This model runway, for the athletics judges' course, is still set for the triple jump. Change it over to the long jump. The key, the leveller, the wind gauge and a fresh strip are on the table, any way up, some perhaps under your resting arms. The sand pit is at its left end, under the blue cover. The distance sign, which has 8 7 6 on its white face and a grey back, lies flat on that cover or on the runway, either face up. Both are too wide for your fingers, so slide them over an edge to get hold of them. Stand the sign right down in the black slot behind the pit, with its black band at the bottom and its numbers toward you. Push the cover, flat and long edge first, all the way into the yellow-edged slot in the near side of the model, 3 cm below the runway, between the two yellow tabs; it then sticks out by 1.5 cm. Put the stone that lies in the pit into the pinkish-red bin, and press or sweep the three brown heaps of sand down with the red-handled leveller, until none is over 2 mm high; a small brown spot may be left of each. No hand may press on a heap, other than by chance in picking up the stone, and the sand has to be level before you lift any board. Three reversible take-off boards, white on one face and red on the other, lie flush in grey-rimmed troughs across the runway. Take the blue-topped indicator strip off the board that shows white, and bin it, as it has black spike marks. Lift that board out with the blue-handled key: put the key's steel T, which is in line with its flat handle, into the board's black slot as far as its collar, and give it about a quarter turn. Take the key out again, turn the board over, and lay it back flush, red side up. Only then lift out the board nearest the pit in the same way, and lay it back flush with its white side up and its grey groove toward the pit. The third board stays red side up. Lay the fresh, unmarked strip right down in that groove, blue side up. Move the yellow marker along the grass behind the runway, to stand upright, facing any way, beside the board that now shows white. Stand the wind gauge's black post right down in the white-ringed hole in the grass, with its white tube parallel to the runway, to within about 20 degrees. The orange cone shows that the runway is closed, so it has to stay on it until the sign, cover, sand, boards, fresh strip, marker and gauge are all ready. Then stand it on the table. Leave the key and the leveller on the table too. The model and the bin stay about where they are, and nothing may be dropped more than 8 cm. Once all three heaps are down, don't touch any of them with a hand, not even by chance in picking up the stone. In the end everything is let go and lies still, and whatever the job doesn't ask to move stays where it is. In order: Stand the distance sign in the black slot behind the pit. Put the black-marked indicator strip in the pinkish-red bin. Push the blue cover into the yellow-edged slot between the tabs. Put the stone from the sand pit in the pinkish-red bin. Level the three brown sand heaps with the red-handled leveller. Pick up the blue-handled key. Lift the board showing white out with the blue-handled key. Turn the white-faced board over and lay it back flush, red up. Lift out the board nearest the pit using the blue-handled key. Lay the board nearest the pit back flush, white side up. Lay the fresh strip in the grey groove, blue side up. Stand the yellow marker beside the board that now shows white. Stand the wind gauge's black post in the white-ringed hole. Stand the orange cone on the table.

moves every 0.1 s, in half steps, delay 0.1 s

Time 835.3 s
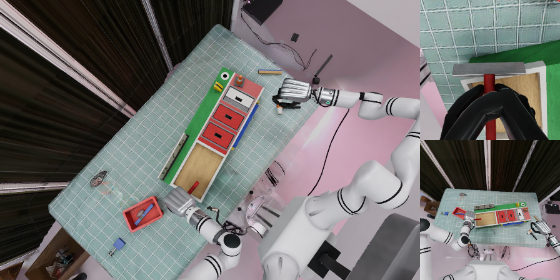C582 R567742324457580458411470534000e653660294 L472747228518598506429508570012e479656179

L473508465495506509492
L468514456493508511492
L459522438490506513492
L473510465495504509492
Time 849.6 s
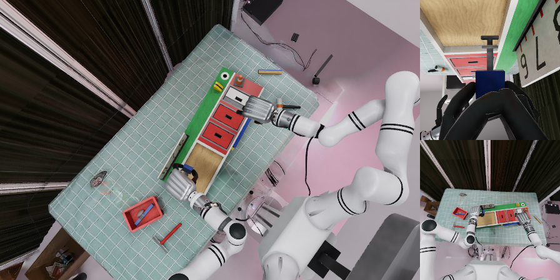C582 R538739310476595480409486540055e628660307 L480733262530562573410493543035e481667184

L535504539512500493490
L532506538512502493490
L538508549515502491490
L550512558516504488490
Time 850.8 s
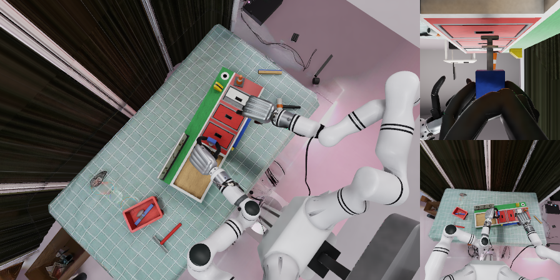C582 R538739310476595480409486540055e628660307 L502740288542534584411498545035e494684196

L518504526506504495490
L514502522505504496490
L512502516e508494514
L508500514503502498490e508490514
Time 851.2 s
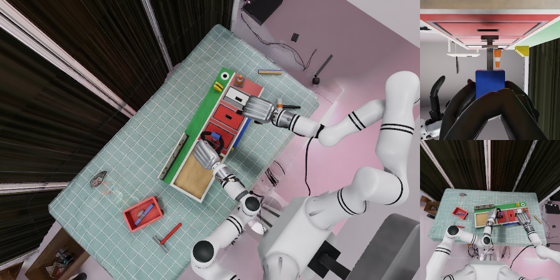C582 R538739310476595480409486540055e628660307 L505741292545529584412500547035e496686198

L507502512
L504502512502500499490
L509502511503502498490
L509500511
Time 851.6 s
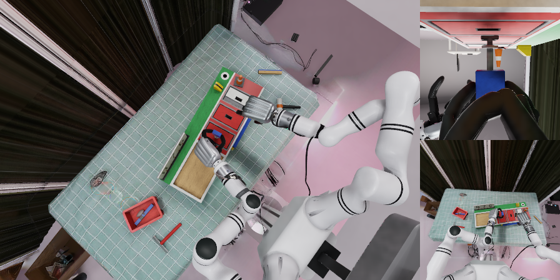C582 R538739310476595480409486540055e628660307 L507742295546527584412501548035e497685199

L503500508
hold
Le502490506
L501496502e501490507
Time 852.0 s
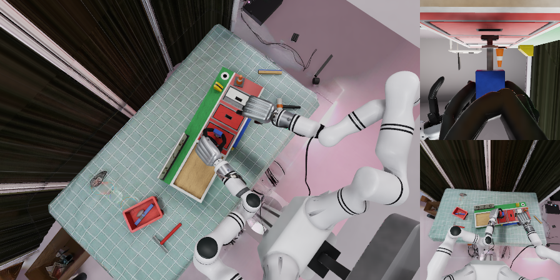C582 R538739310476595480409486540056e628660307 L508742296547526584413501549035e498686200

L498496501
hold
hold
hold
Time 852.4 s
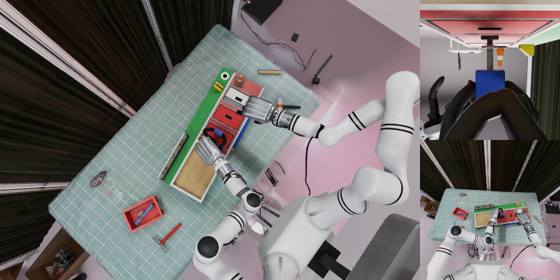C582 R538739310476595480409486540056e628660307 L507742296547527584413501549035e498685200

hold
hold
hold
L500508500
L500516500496500501490
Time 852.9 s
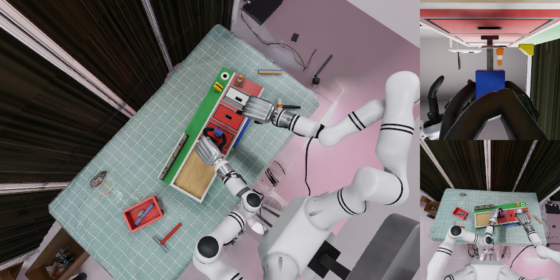C582 R538739310476595480409486540056e628660307 L507742296547526584413500549035e498685201

L503522500
L506520501
L504518499
L503510500
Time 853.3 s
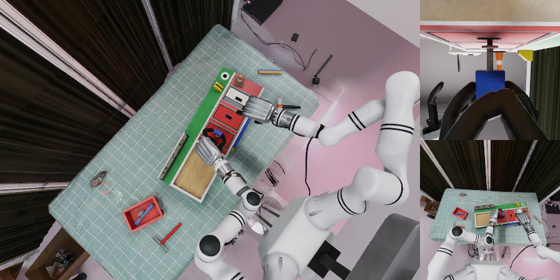C582 R538739310476595480409486540056e628660307 L507745296547528584413501548035e499686201

L500510500e507492509
L500512500e510492513
L500514500
L501512502
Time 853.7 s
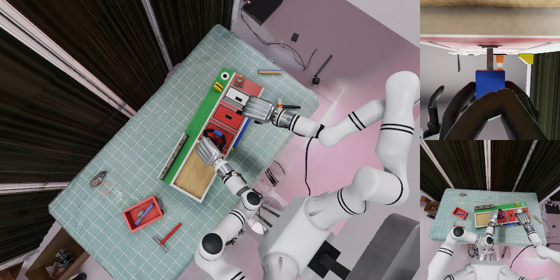C582 R538739310476595480409486540056e628660307 L507747296547528584413501548035e500685202

L504510499
L505510496
L505510496
L505510496
L505510496
L505510496
L505510496
L505510496
L503510498
L503510498
L505510496
L504510495
L504510495
L502510496499500498532
L502510496499500498532
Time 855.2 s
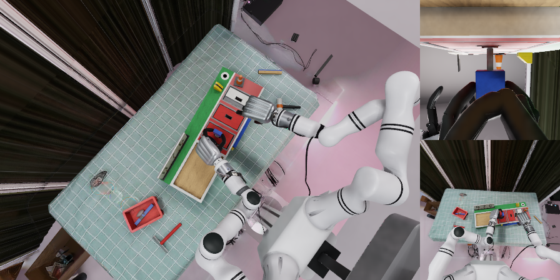C582 R538739310476595480409486540056e628660307 L507747296547527584412500548035e501686202

L505510496497500500525
L501500502500500500506
hold
hold
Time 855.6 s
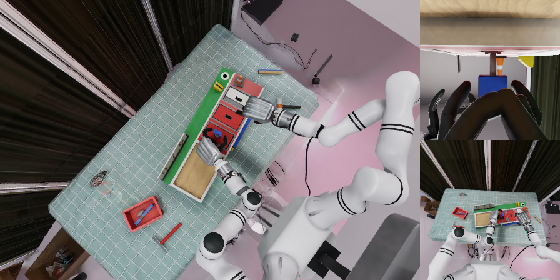C582 R538739310476595480409486540056e628660307 L508748296547528584413501548054e501686202

hold
R469496493507504489500 L488482479
R440492488514508482500 L478466459498500501500
R447492481509506488500 L473470468
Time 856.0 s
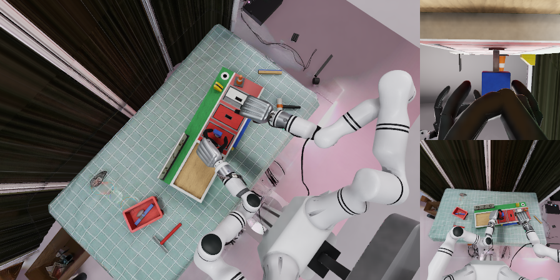C582 R532738309482597486409489541056e617660308 L506745292547528583413501549054e498684201

R453496486510508487500 L472470471496506511531
R443494489515510481500 L473466465489514519531
R448490482509506488500 L470470475493510513517
R452494484509506485500 L474472472491512515505
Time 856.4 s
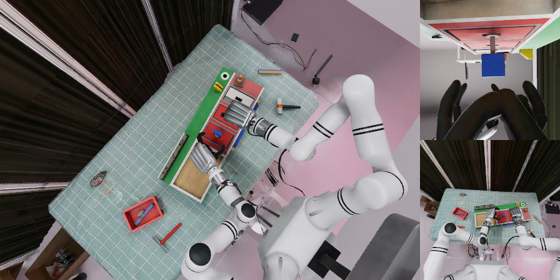C582 R523737307490599494411494545056e595660308 L502740287549535580416497554081e491677197

R444494490515510481500 L474474460488518520500
R447492481509504488500 L475476471492512516500
R481500489 L473480465492514519500
L476478453490522523500
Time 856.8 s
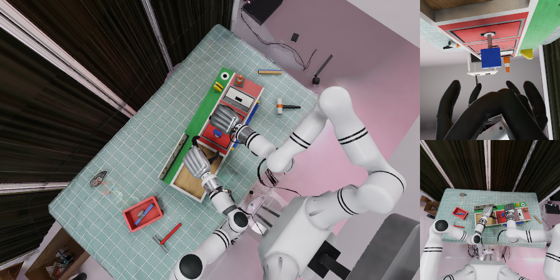C582 R514736305500600501412500548056e580659302 L498735280553547570424491564082e485666191

L460478442488522527500
L463482440488522527500
L467488437491522527500
L470494435492522529500
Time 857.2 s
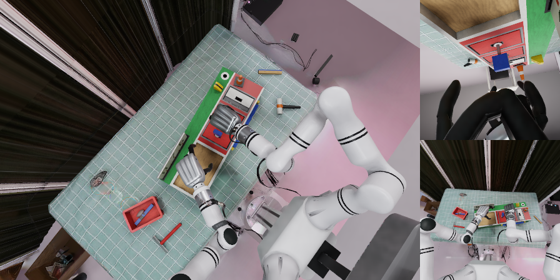C582 R514736305500600501412500548056e580659302 L492731268553562558438482576082e481656183

L472502435491522530500
L477504437492520532500
L479510438495518532500
L483514439495518532500
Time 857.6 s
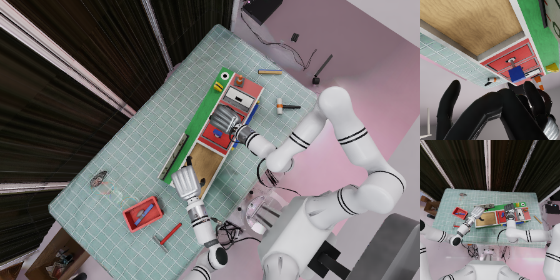C582 R514736305500600501412500548056e580659302 L487732256545576547454475585082e478653174

L489518443495514532500
L492518451495512532500
L498514468496508518500
L502514476498506517500
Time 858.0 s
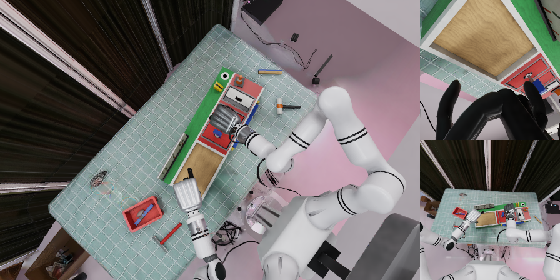C582 R514736305500600501412500548056e580659302 L485736246533586540468470590082e477656171

L502516476499506521500
L505518474498504517500
L502510483499502511500
L503510488499502511500
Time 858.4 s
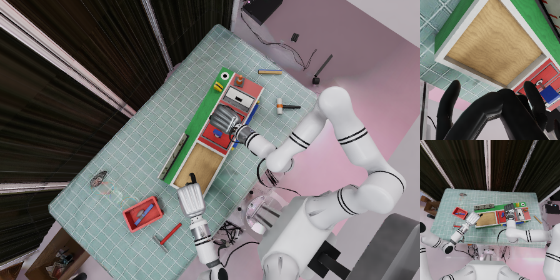C582 R514736305500600501412500548056e580659302 L486738242524589538474468591082e476660170

L504510489499502511500
L504510489497502510500
L503508490499500508500
L505508491499500508500
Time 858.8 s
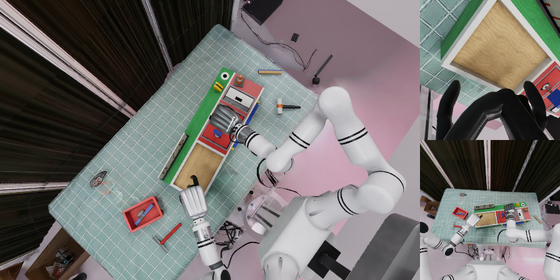C582 R514736305500600501412500548056e580659302 L486740240517592537478467592082e476663171

L505510491499502508500
L504508492499502508500
L501506494
hold
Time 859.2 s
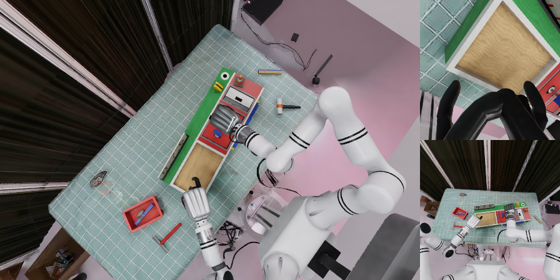C582 R514736305500600501412500548056e579660302 L487742239512593536481467592082e477667171

hold
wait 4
R484514479
R472526464
R472528461
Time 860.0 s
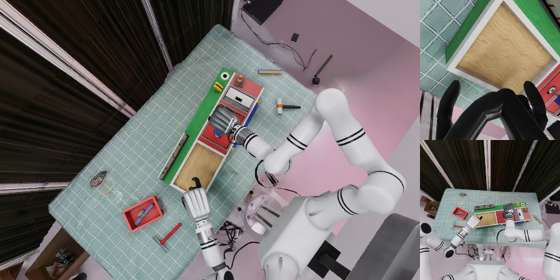C582 R511738301500600500412500548056e576662300 L487742239512593536481467592083e477667171

R482524476
R487522483
R488520484
R489516489
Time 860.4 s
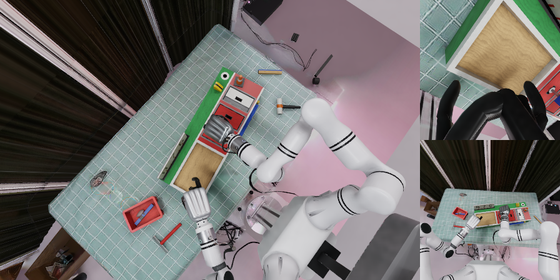C582 R508743297500600500412500548056e571666296 L487742239512593536481467592083e477667171

R494508495
R499508498
R498510501
R500514500
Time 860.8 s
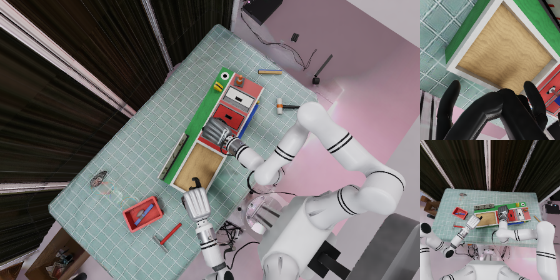C582 R507745296500600501412500548056e570669295 L487742239512593536481467592083e477667171

R500516500
R500516500
R501512502
R501504502500502500460
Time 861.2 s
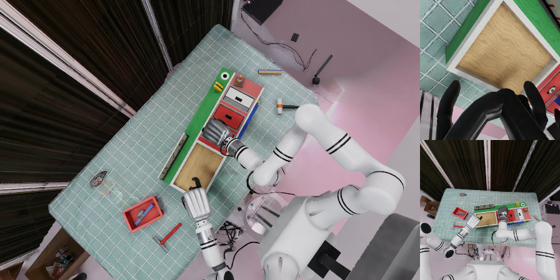C582 R507748296500600501412500548056e569670294 L487742239512593536481467592083e477667171

R498502501500502500460
R498500501501500502465
R498500501501500502472
R498500501501500502472
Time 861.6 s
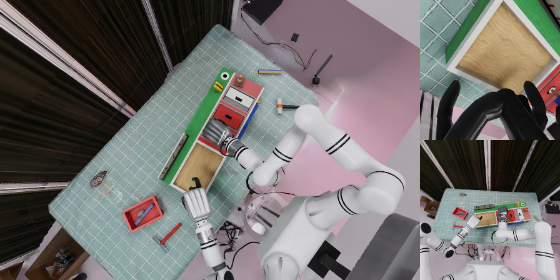C582 R507748296501600501413500549035e569671294 L487742239512593536481467592083e477667171

R498500501500500500472
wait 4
R500472503
R500446503
R511446530
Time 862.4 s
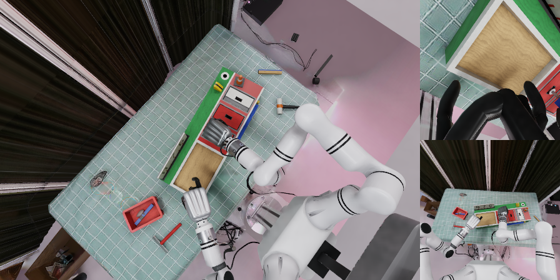C582 R507746296501600500412501548035e570669295 L487742239512593536481467592083e477667171

R527466555
R540478568
R536482566
R537488567
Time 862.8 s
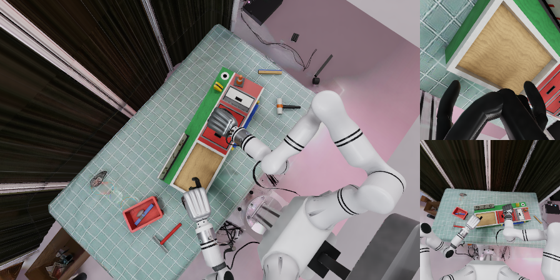C582 R512739305501600500412500548035e578662301 L487742239512593536481467592083e477667171

R540490568
R526492546
R524498544
R529502554
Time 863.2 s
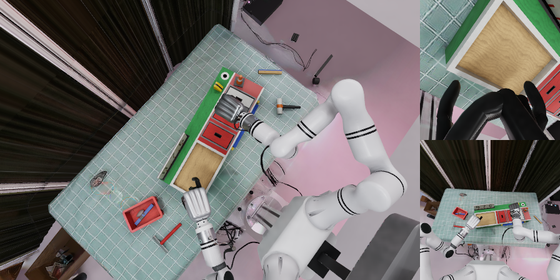C582 R519738316500600500413500548035e590658306 L487742239512593536481467592083e477667171

R540502568
R526500546
R521504537
R519506534
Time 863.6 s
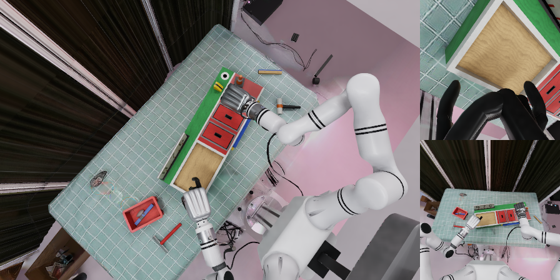C582 R524739325501600500413500548035e599656308 L487742239512593536481467592083e477667171

R521506537
R515504529
R511502524
R510500520
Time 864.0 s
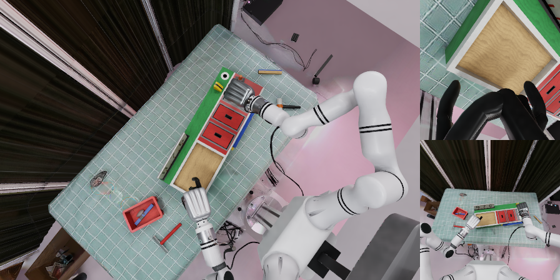C582 R528740331501600501412500548035e604656309 L487742239512593536481467592083e477667171

R509500515
R509502515
R509502518
R509500518e504490499
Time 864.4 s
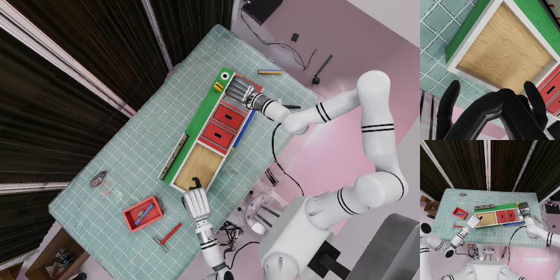C582 R529741334501600500412500548035e606656309 L487742239512593536481467592083e477667171

R507498512
R503498508
R500498503
R500498503
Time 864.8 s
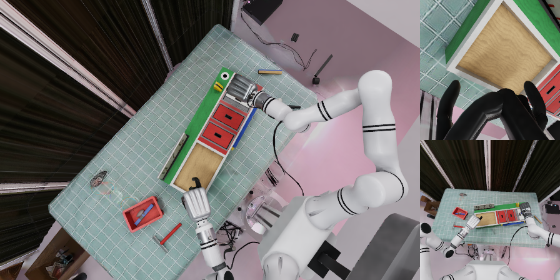C582 R530741335501600501413500548035e606655309 L487742239512593536481467592083e477667171

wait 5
R501510502
R502520503
R504524499
R503520498
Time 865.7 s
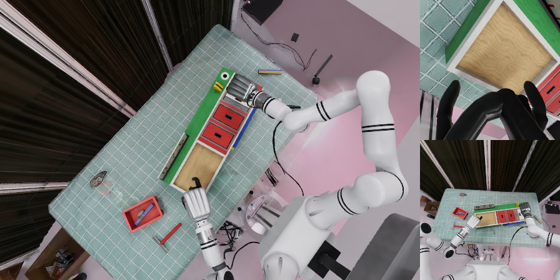C582 R530743336500600501413500549035e606657309 L487742239512593536481467592083e477667171

R500518497
R500518497
R500518497
R502518499
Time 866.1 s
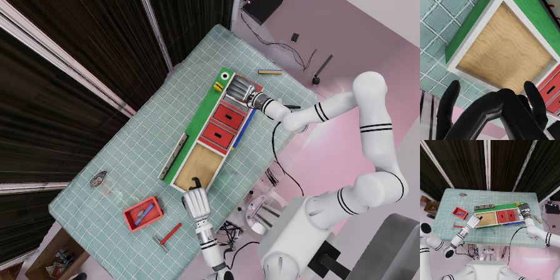C582 R530746336500600502413499548035e606660310 L487742239512593536481467592083e477667171

R503522498
R504520495
R501520492
R501520489
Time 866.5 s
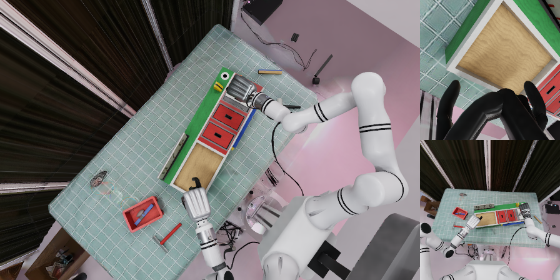C582 R530746337500600503413498549035e606661310 L487742239512593536481467592083e477667171

R500520487
R501520484
R501520484
R501520484494498499490
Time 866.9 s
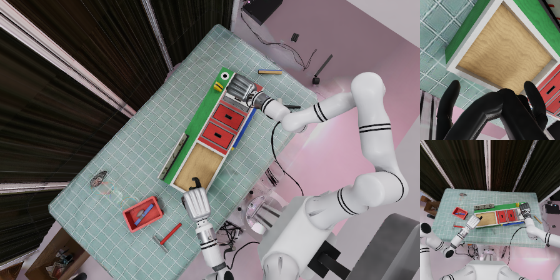C582 R530746338500600504413498549035e606661310 L487742239512593536481467592083e477667171

R501520482494498499490
R501520482494498499490
R500520480493498498490
R500520480492498499490
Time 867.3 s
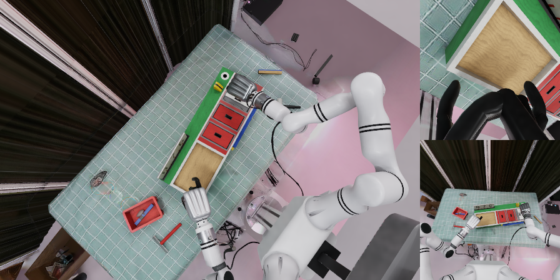C582 R530746338500600505413497549035e606661310 L487742239512593536481467592083e477667171

R500520480492498499490
R500520480493498498490
R500518480493498498490
R500520480493498498490
R500520480492498499490
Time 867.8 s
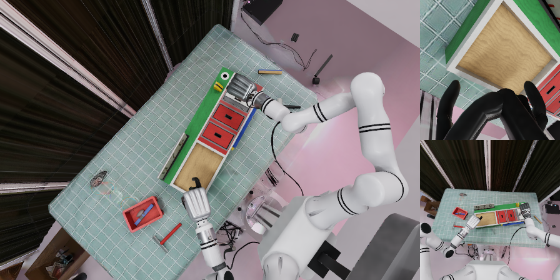C582 R530746338500600505413497550035e606661310 L487742239512593536481467592083e477667171

R500520480492498499490
R500508480492498499490
R500498480493498498490
R499486486
R495478491
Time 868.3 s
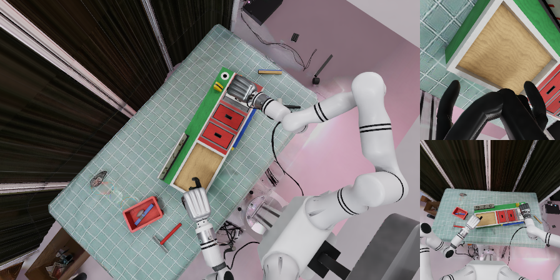C582 R531745337501600502413500549035e606660310 L487742239512593536481467592083e477667171

R494486492
R498494497
hold
hold
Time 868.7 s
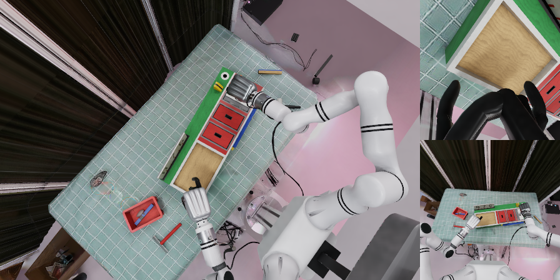C582 R530743335501600501413500549035e604658309 L487742239512593536481467592083e477667171

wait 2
R502502499511500494490
R503504500520502487490
R499510496513502490490
R499508496
R503510500
